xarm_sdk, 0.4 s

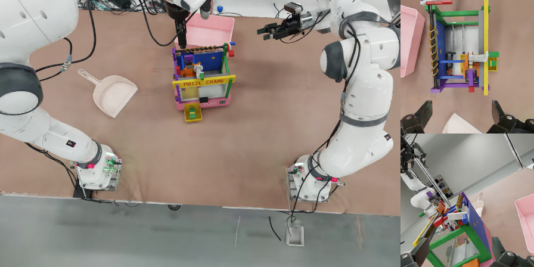R 571 -237 287, -26 95 -15, 85 15 -50, 84. L 372 104 462, 2 0 -100, -98 -17 -2, 80. Camera -207 10 1090, 32 1 -95, 5 -100 1
right.set_servo_cartesian([571.1, -237.2, 287.0, -106.6, -58.4, 29.6])
right.set_gripper_position(850)
left.set_servo_cartesian([371.6, 104.2, 462.2, -178.6, -0.3, -80.1])
left.set_gripper_position(807)

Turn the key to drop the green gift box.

right.set_servo_cartesian([571.2, -237.4, 287.2, -106.6, -58.4, 29.6])
left.set_servo_cartesian([367.7, 122.1, 479.4, -179.7, -0.2, -79.9])
left.set_gripper_position(815)
